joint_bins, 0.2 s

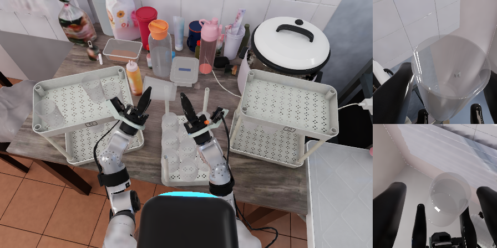R joints -46 1 2 -9 91 17 -18, 382 7 389, 73 46 50, 56 2 -83, 63. L joints -48 11 28 5 -90 43 -3, 403 96 394, 68 -49 55, -64 -4 77, 57. Camera -4 6 907, 51 -1 -86, 1 -100 2

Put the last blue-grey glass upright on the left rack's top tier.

140 126 128 114 131 131 126 209 122 161 133 130 125 143 154 133
